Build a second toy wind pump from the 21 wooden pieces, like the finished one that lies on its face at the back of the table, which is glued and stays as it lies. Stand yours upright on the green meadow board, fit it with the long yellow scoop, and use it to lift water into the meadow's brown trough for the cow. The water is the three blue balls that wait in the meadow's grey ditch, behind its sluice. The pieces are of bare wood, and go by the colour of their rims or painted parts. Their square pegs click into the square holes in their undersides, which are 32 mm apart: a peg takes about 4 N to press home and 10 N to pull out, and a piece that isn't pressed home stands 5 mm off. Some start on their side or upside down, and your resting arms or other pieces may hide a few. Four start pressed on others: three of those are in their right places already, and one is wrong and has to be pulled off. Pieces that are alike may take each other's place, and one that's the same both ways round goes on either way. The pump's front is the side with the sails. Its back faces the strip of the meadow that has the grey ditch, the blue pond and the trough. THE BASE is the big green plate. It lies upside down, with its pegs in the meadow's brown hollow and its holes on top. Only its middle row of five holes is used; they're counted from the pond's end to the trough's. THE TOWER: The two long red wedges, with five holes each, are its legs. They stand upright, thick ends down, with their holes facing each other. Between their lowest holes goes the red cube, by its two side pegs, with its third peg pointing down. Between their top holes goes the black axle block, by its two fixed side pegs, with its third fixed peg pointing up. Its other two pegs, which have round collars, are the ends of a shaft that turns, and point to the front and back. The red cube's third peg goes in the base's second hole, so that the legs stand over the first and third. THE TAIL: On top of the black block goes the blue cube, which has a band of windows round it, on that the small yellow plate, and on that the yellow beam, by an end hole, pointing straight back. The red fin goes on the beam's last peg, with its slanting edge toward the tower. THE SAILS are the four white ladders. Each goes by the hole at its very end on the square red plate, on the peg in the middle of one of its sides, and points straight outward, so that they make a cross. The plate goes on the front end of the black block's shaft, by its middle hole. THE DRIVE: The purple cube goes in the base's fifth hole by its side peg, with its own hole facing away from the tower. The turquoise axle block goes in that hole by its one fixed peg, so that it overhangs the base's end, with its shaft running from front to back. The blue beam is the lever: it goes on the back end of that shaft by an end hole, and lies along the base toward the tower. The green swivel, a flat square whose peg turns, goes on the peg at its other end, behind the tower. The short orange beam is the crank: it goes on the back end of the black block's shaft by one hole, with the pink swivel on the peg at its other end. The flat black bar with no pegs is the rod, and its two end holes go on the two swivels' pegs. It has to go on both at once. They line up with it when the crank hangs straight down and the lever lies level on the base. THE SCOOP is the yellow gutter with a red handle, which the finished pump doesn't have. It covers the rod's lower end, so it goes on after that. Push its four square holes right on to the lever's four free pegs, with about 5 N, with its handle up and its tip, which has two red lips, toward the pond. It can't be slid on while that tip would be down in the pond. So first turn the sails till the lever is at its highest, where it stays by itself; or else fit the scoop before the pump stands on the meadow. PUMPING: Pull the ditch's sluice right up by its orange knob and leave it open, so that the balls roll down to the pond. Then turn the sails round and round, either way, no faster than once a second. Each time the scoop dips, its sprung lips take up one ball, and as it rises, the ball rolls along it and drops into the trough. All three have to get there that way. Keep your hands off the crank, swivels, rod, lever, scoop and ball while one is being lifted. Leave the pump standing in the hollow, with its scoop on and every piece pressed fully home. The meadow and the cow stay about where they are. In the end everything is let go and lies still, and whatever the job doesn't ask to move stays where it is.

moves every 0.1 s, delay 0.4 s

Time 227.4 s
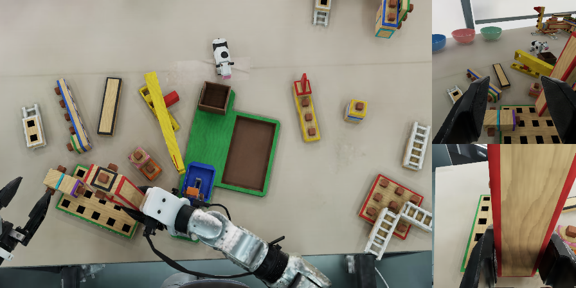C572 R463711290410526536538501593031e541708254 L432685292543516589590498457051e430649223

R491497493501497503490 L485505499496493502500
R492498493501497503490 L486504499496494502500
R492499493501497503490 L486505498496494502500
R492497492502497502490 L488505497496495502500
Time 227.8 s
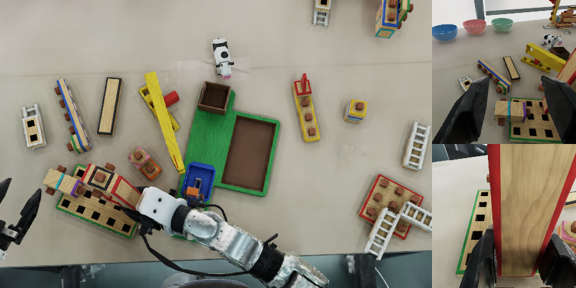C572 R461714290411528537539501592031e540708254 L428686293536520591593497464051e430647224

R492495493502497502490 L491504497497496502500
R492494493502497502490 L492504496497497501500
R493494493501497502490 L493504496497497501500
R493494493501497502490 L493504496497497501500
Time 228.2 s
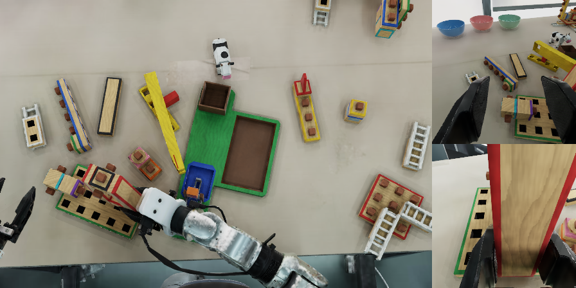C572 R461716290411528537539502592031e540708254 L425687294531523592595497468051e430646225

R493494493501497502490 L493504496497497501500
R495494494 L495502497
R497495496 L496501497
R498496498 L498500498
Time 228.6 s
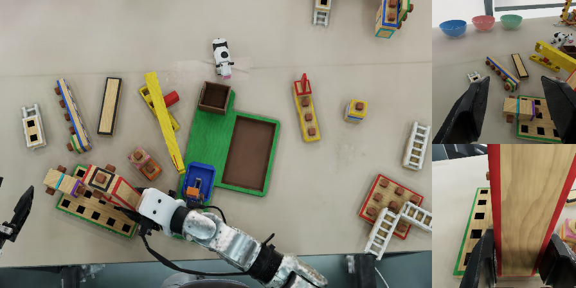C572 R461716290411527537539501592031e539708254 L424687294530524592595498470051e430646225

R499498499 L498499499
L498499499
L498499499
L499498499
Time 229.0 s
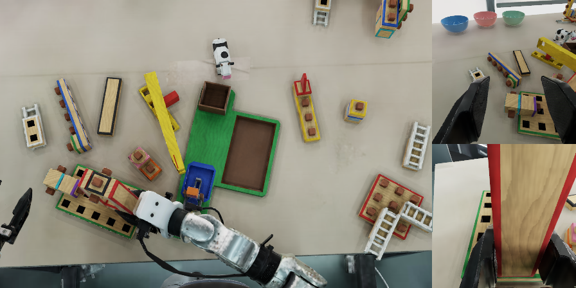C572 R460715289410526536537501593031e539708254 L423688293529525592596497471051e430646225

L499498499
L499498499
L499498499
L499498499
L499498499
L499498499
L499498499
L499498499
L499498499
L499498499
L499498499
L499498499
L499498499
R498502499500501500490 L499499500
R496503498501502501490
R496502499
R499502500
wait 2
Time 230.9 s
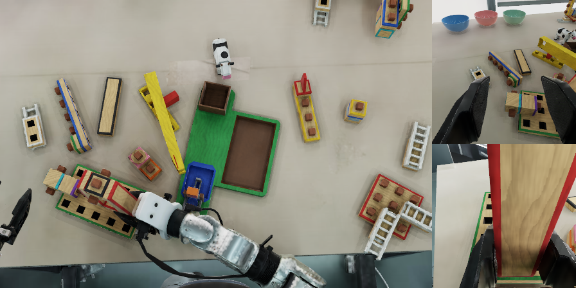C572 R459715288410525535537502593031e539708253 L423688293528526592596497472051e430646225

hold
hold
hold
hold
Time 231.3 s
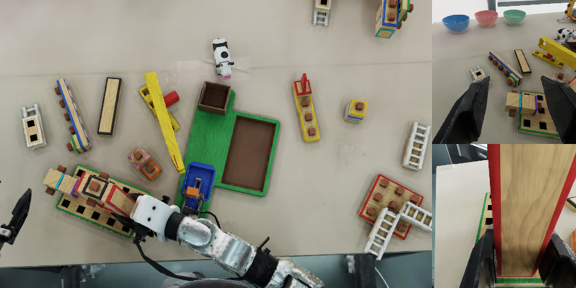C572 R458715287410524536538501593031e538709252 L423688293528526592596497472051e430646225

L499499499
L499499499
L499498499
L499498500
L499498500
L499498499
L498498499
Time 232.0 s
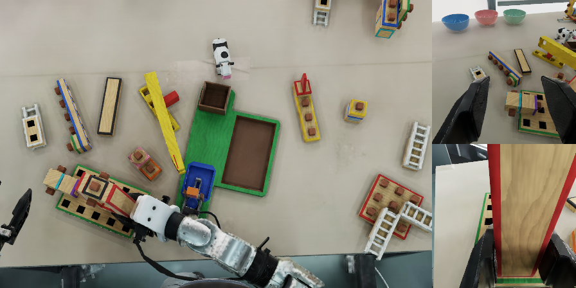C572 R458715287410524537538501593031e538709252 L423689293528526592596497472051e430646225

L498499499
L498499499
L498499499
L498499499
L498499499
L498499499
L498498500
L499498500
L499498500
L499498500
R500501501 L499498500
R500502501
R500503501
R500503501
R500504500
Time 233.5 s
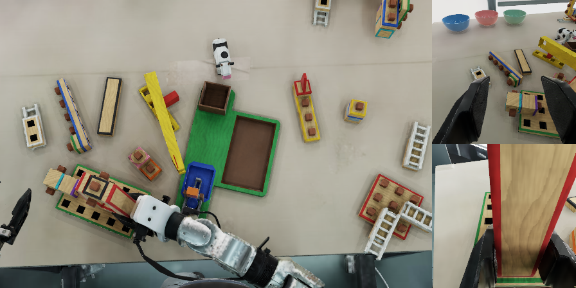C572 R458715287410524537538501592031e538709252 L422688293528526592596497472051e430646225

R500504499
R500505499
R500505499
R501508499498499498490
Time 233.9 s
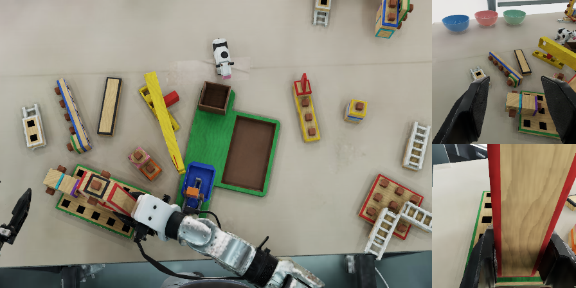C572 R458716288410524537539501592031e538709252 L423688293528526592596497472051e430646225

R502511499498500497490
R502511499498500497490
R503514499497500496490
R504517499497500495490
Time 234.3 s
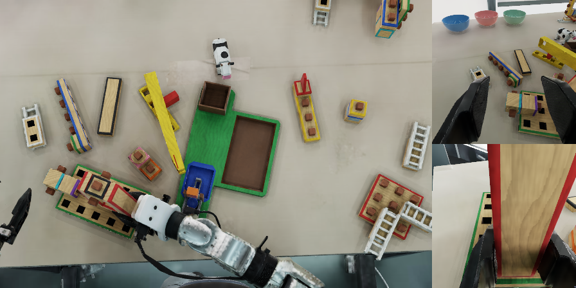C572 R458716288410522537539500592031e538709252 L423688293528526592596497472051e430646225

R504519498497500495490
R505521498496500494490
R506524498496501493490
R506524498495501492490
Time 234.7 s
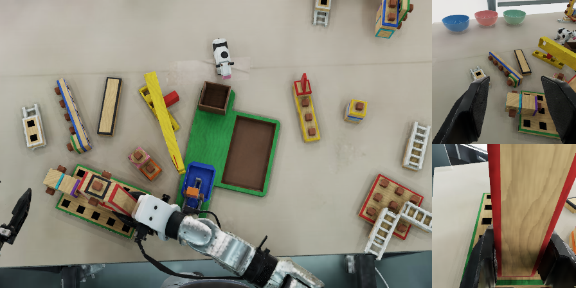C572 R458716288410521537538500592031e538709252 L423688293528526592596497472051e430646225

R506523499495501492490
R506524498495501492490
R507524499495501492490
R507523499496501493490
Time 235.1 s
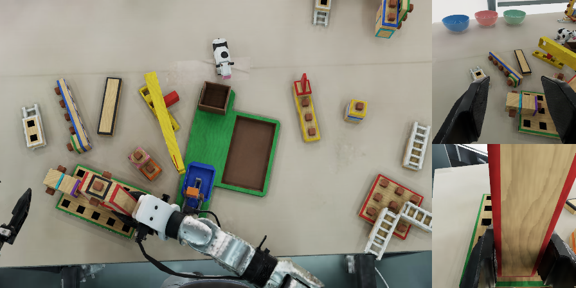C572 R458717288409520537538500592031e538709252 L423688293528526592596497472051e430646225

R507523498495500493490
R507523498495500492490
R507523498495501492490
R507523498495501492490 L499499499
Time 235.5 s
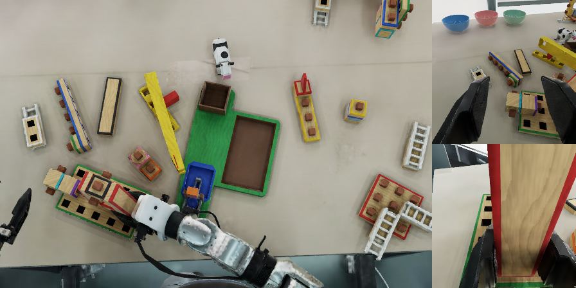C572 R458717289409520538538500592031e538709252 L423688293528526592596497472051e430646225

R507523499495501492490
R507523498495500492490
R507524498495500492490 L499498500
R507524498495501492490
R507523498495501492490
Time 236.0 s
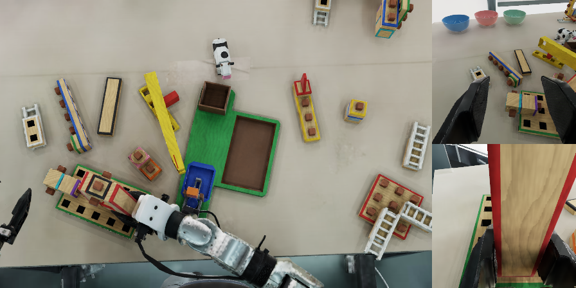C572 R458717289409519538538500592031e538709252 L423688293528526592596497472051e430646225

R507523499495501492490
R507524498495501492490
R507523498495501492490
R507523498495500492490
R507524498495500492490
R507524498495501492490 L499499499
R507523498495501492490 L499499499
R507523499495501492490 L499498499
R507523498495500492490 L498499499
R507523498495500492490 L498499499
R507523498495501492490 L498499499
R507523499495501492490 L498498499
R507523499495501492490 L499498500
R507524498495501492490 L499498500
R507524498495501492490 L499499500
R507523498495500492490
R504510499498500496490
R500496501500500500490
R502497498498500497490
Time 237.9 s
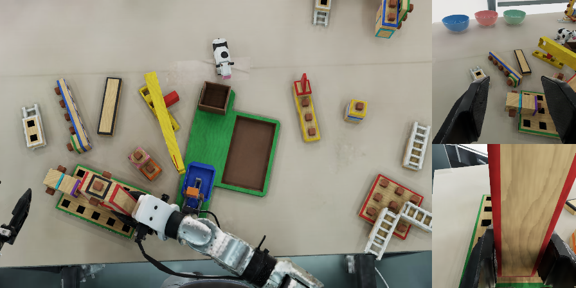C572 R458717289409519538538500592031e538709252 L423688293528526592596497472051e430646225

R503499496496499494490
R503499497497500496490 L499499499
R502499499 L498499499
L498499499
L498499499
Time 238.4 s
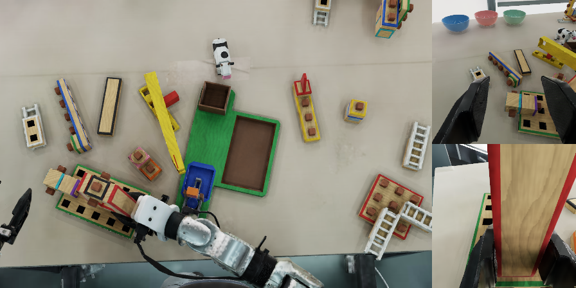C572 R458716288410522537538500593031e538709252 L423688293528526592596497472051e430646225

L498499499
L498498500
L499498500
L498498499
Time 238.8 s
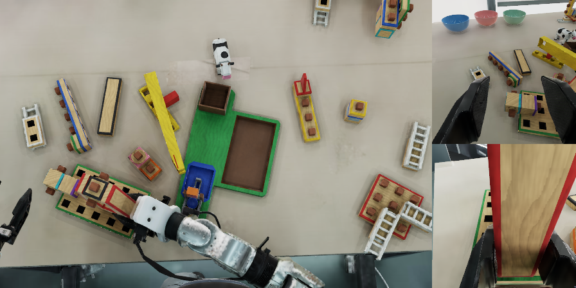C572 R458716287410525537538500593031e538709252 L423688293528526592596497472051e430646225

L498498499
L498499499
hold
hold
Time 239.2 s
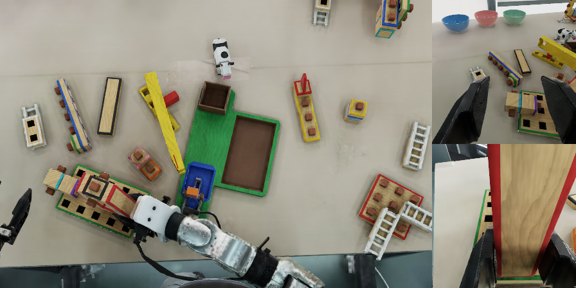C572 R458716287410525536538501593031e538709252 L423688293528526592596497472051e430646225

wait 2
R499499501
R499499502501500501490
R499501502
R499503501
R499505502500500499490
R499505502
R499506502
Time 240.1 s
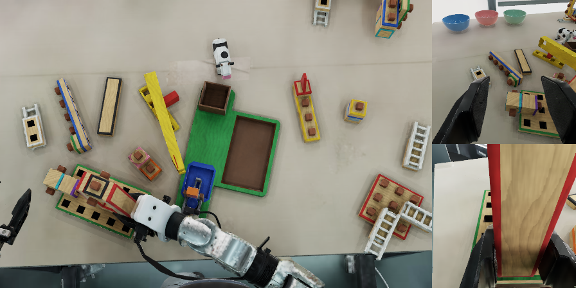C572 R459716288410525537538501592031e538709252 L422689293528526592596497472051e430646225

R500507502499500498490
R503507502499500497490
R505508502499500496490
R506508500499500497490
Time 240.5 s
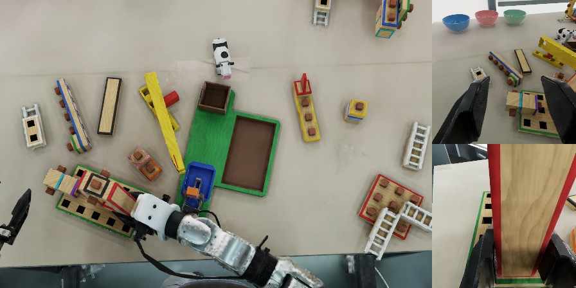C572 R458716288410524537538502592031e538708253 L422689293528526592596497472051e430646225

R507508499499501497490
R506508497499501497490
R504508496499501497490
R501508495499500497490
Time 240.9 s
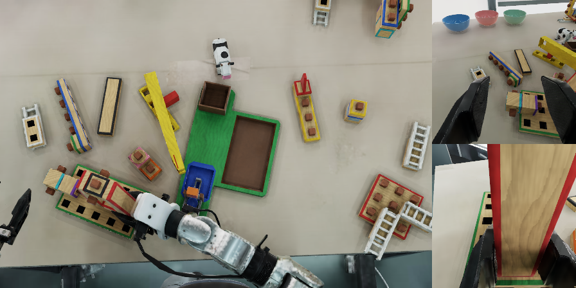C572 R458716288410524536537502593031e538708253 L422688293528526592596497472051e430646225

R498508494499499497490
R497509496499499497490
R496509497499499497490
R497509500499500497490
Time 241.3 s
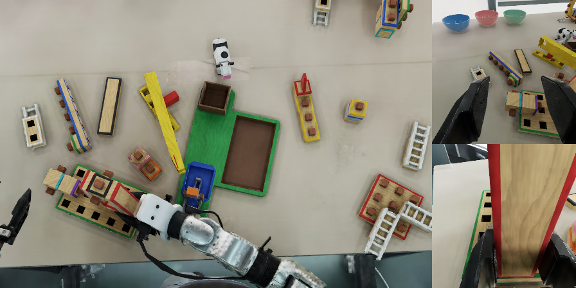C572 R459716288410524537539502592031e539709252 L422688293528526592596497472051e430646225

R497507501
R499504502
R502504503
R503503501
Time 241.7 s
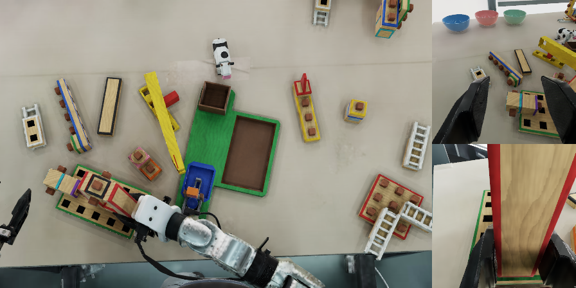C572 R458717288411525537539502592031e538709252 L422688293528526592596497472051e430646225

R503502500501500499490
R502501500502500500490
R500500500
hold
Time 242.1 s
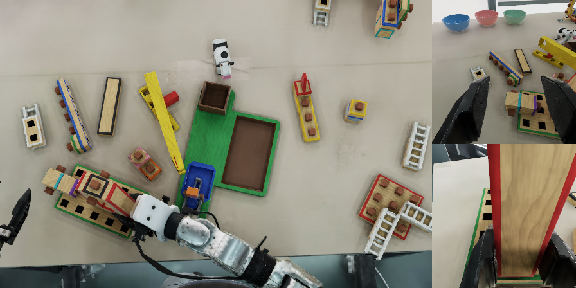C572 R458718288410525537538502592031e538709252 L422688293528526592596497472051e430646225

hold
hold
hold
hold
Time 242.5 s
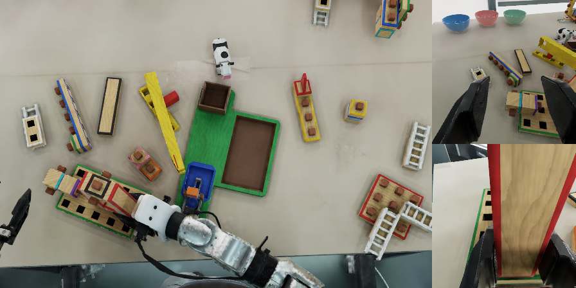C572 R458718288410524537539502592031e538709252 L422688293528526592596497472051e430646225

hold
hold
hold
hold
hold
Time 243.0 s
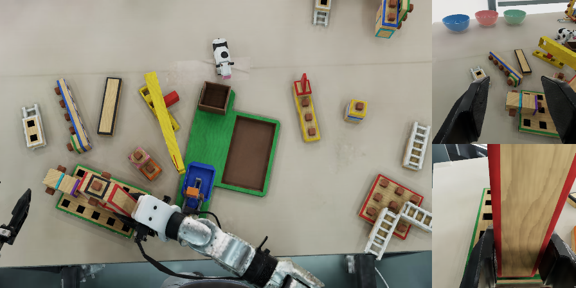C572 R458718288410524537538501592031e538709252 L422688293528526592596497472051e430646225

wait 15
R500503500
R501506500499500499490
R501506500
R502508500
R503511500498500497490
R503513500498500497490
R504515500498500496490
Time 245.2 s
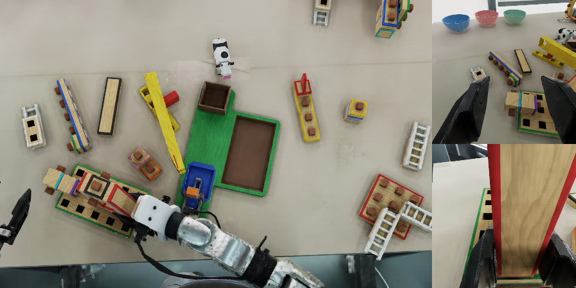C572 R458718288410524537538501592031e538709252 L422688293528526592596497472051e430646225

R505517500498501496490
R505514500498501496490
R505514500498501496490
R505515499497501495490
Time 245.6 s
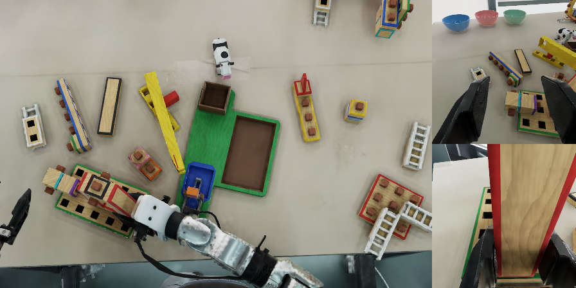C572 R458718288410524537538501592031e538709252 L422688293528526592596497472051e430646225

R505515500497501496490
R505514500497501496490
R505514499497501495490
R506515499497501495490
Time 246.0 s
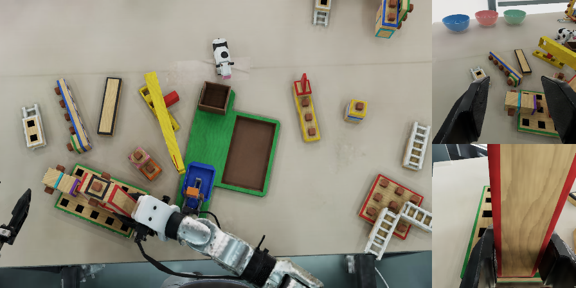C572 R458719288410524536538501593031e538709252 L422688293528526592596497472051e430646225

R505514499497501495490
R505514499497501496490
R505514499497500496490
R505514499497500496490
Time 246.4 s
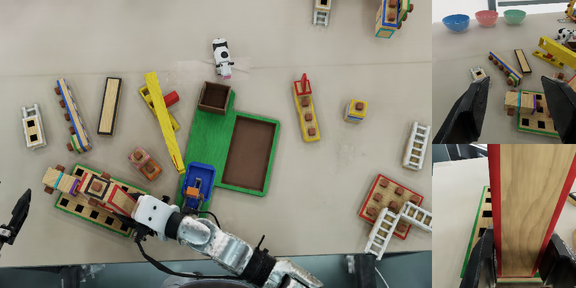C572 R458719288410523537538501593031e538709252 L422688293528526592596497472051e430646225

R506515500497501495490
R506514500497501495490
R506514500497501495490
R506514500497501496490
R506514500497501496490
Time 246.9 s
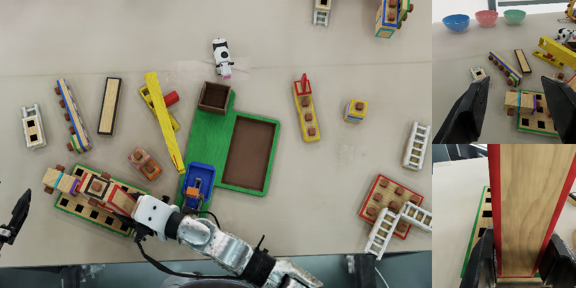C572 R458719288410523537538501593031e538709252 L422688293528526592596497472051e430646225

R506514500497501496490
R506515499497501496490
R506515499497501495490
R506515500497501495490
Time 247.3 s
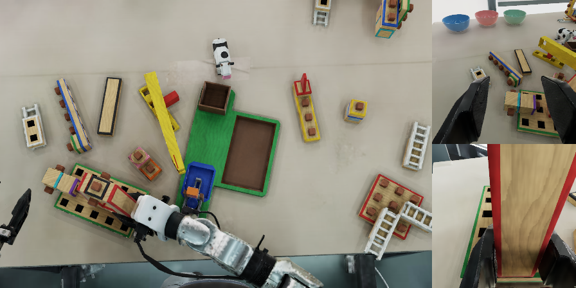C572 R458719288410523537538501593031e538709252 L422688293528526592596497472051e430646225

R506515500497501495490
R506514499497501496490
R506514500497501496490
R506514500497501496490
R506515499497501495490
R506515500497501495490
R506515500497501495490
R506514499497501496490
R506514500497501496490
R506514500497501495490
R507517500497501495490
R507519500497501494490
R508521500496501493490
R509524500496501492490
R509523500496502492490
R509522500496502493490
R509522500496501493490
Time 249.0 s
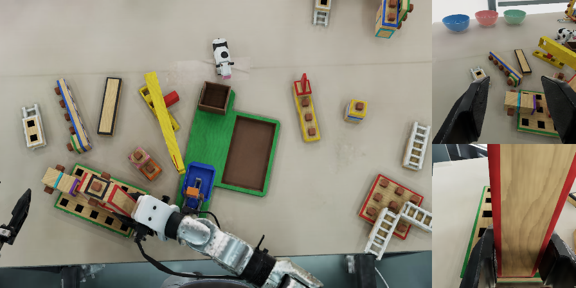C572 R458719288410523537538501593031e538709252 L422688293528526592596497472051e430646225

R509522500496501493490
R509522500496502493490
R509522500496502493490
R509522500496502493490
R509522500496502493490
R509522500496502493490
R509522500496502493490
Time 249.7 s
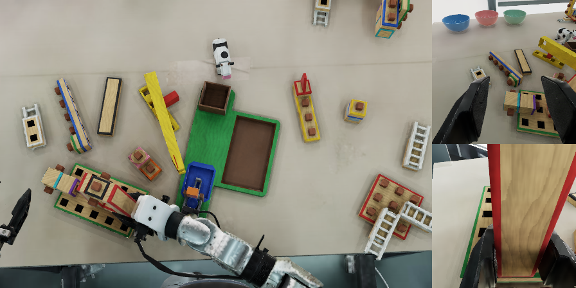C572 R458719288410523536538501593031e538709252 L422688293528526592596497472051e430646225

R509521500496502493490
R509522500496502493490
R509522500496502493490
R509522500496502493490
R509521500496502493490
R509521500496502493490
R509522500496502493490
R510522500496502493490
R510522500496502493490
R509522500496502493490
R509522500496502493490
R510522500496502493490
R509522500496502493490
R510522500496502493490
R510522500496502493490
R509522500496502493490
R509522500496502493490
R507517500497501494490
R505510500498501496490
R502505500499500498490
R500500500500500500490
hold
R501502500
R501502500
R501503500
R501503500
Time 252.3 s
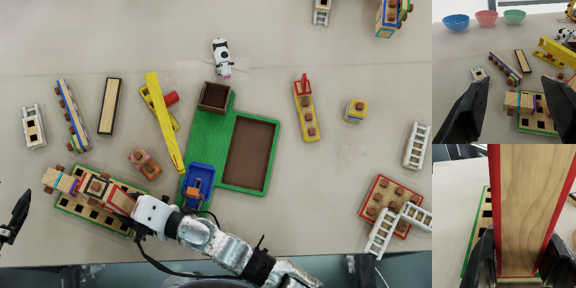C572 R458719288410523536538501593031e538709252 L422688293528526592596497472051e430646225

R501503499
R501503500
R501502500
R501502500
R501502500
R501502499
hold
R501502500
R500502500
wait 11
R509489502502501500490
R518477505504502501490
R527460507508503503490
R531447511510504506490
R532434510513504509490
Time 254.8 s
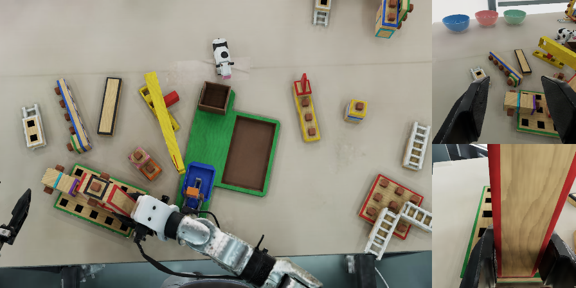C572 R458719288410524536538500593031e538709252 L422688293528526592596497472051e430646225

R534427510515504511490
R540429512517507511490
R542430512518508512490
R543432511517508515490
